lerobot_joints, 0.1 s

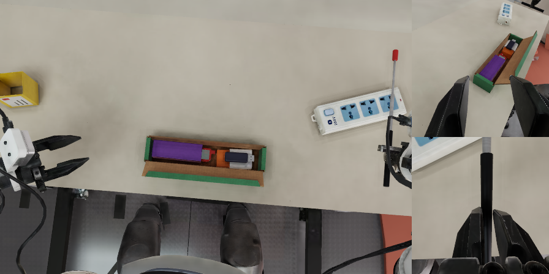R joints -86 -80 93 35 88 61 26, 291 -336 80, 25 5 -97, -1 -100 -6, 9. L joints 28 68 41 -14 -59 29 -69, 212 214 168, 48 -80 -35, -82 -55 16, 37. Camera 132 -12 852, 19 3 -98, 14 -99 0
{"right_j1.pos": -85.8, "right_j2.pos": -80.2, "right_j3.pos": 93.3, "right_j4.pos": 34.9, "right_j5.pos": 87.9, "right_j6.pos": 61.4, "right_j7.pos": 25.8, "right_grip.pos": 11, "left_j1.pos": 27.6, "left_j2.pos": 68.2, "left_j3.pos": 41.4, "left_j4.pos": -13.8, "left_j5.pos": -59.1, "left_j6.pos": 29.1, "left_j7.pos": -69.3, "left_grip.pos": 45}

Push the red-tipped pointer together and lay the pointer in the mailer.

{"right_j1.pos": -90.1, "right_j2.pos": -80.1, "right_j3.pos": 92.4, "right_j4.pos": 27.4, "right_j5.pos": 83.7, "right_j6.pos": 58.2, "right_j7.pos": 30.5, "right_grip.pos": 0, "left_j1.pos": 26.8, "left_j2.pos": 64.9, "left_j3.pos": 43.0, "left_j4.pos": -10.1, "left_j5.pos": -65.5, "left_j6.pos": 31.0, "left_j7.pos": -72.6, "left_grip.pos": 46}
